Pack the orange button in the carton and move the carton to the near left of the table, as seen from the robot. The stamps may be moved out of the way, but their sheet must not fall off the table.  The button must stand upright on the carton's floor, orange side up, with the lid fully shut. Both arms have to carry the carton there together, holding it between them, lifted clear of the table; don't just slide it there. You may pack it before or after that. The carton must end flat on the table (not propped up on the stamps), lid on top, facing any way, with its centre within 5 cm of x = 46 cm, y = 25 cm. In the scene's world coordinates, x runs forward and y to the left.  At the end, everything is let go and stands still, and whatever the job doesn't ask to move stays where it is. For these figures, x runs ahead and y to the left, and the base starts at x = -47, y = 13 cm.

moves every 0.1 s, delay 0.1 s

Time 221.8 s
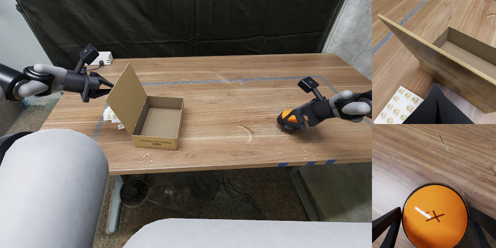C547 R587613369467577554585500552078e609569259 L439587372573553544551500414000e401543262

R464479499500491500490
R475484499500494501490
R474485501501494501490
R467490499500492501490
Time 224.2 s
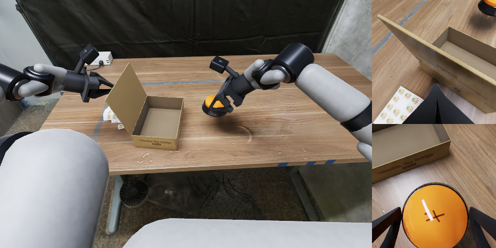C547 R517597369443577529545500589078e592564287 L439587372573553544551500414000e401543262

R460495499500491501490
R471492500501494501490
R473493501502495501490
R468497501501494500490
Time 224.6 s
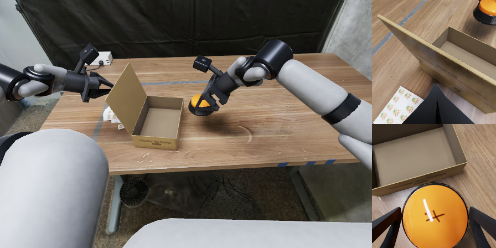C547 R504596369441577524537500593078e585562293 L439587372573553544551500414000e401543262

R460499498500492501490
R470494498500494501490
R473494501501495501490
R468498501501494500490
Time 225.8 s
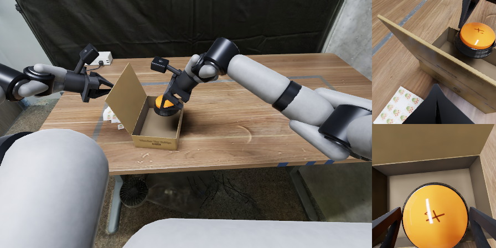C547 R475597369437577512519500598078e566560303 L439587372573553544551500414000e401543262

R490499499500498500490
R490499499
R490498499500497500490
R491498499
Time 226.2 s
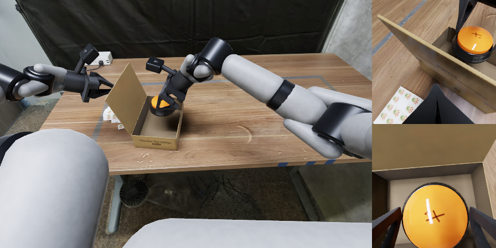C547 R472597369437577511518500598078e563559304 L439587372573553544551500414000e401543262

R494498500
R496497500
R498498499
R499498499
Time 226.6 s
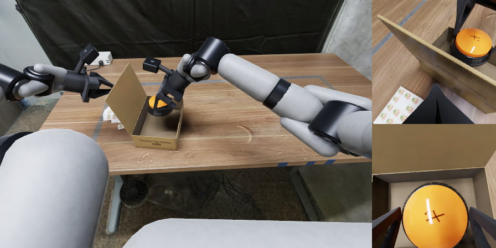C547 R470597369437577510516500599078e562559304 L439587372573553544551500414000e401543262

R499498499
hold
R496510497
R492521495
R493531495
R497533498
R500527501
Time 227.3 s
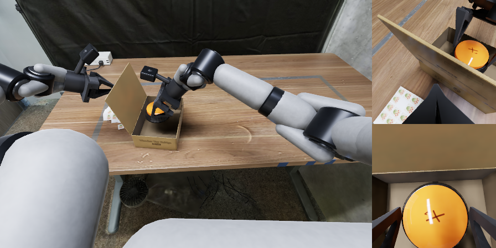C547 R468605367437577509515501599078e560562304 L439587372573553544551500414000e401543262

R499514501
R498510501
R499510502
R500513502
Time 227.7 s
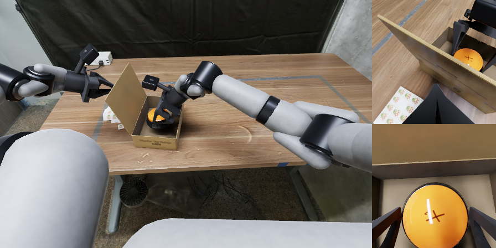C547 R468611367437577509515501599078e560565302 L439587372573553544551500414000e401543262

R500513500
R500509501
R499505501
R500506502
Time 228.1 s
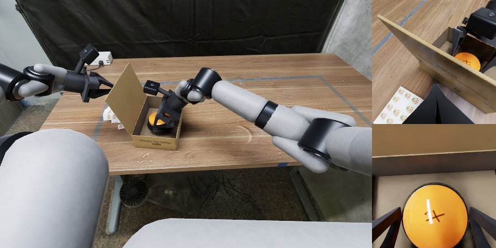C547 R468616367437577509515501599078e559567302 L439587372573553544551500414000e401543262

R499507502
R500509501
R500507500
R499503501
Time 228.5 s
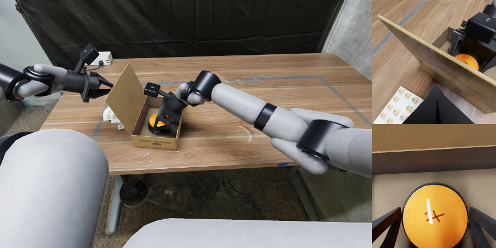C547 R468618367437577509515501599078e559567302 L439587372573553544551500414000e401543262

R500502501
R500502501
R501502501
R500502501
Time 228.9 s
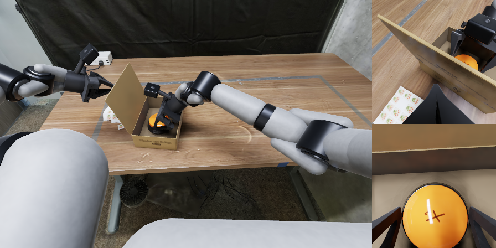C547 R468618367437577509515501599078e559568301 L439587372573553544551500414000e401543262

hold
hold
hold
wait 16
R500500500500500500514
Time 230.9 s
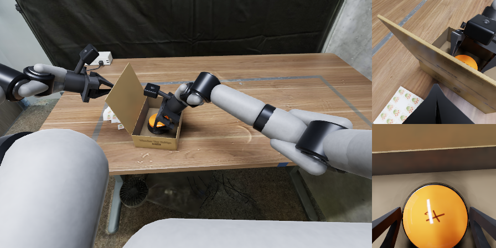C547 R468618368437577510516500599078e559568301 L439587372573553544551500414000e401543262

R500500500500500500507
R500500500500500500506
hold
hold
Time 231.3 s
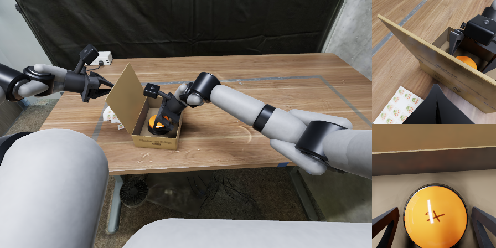C547 R467618368437577510516500599084e559568301 L439587372573553544551500414000e401543262

hold
R500498500500500501505 L515497498
R500497500500500501505 L529494496
R500497500 L534493495
R504484500 L531497496499500502500
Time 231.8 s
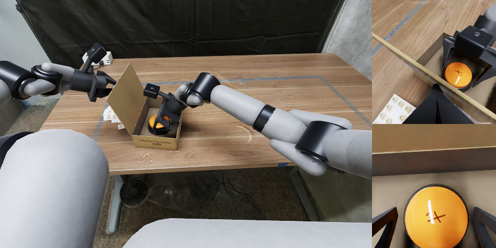C547 R467618367437577510515500599087e559568301 L446585371573552543551500414000e400542262

R508471500 L534500496
R508468501 L534496497500501502500
R514466503 L532502498499501503500
R520469498500500503500 L532508499499500504500
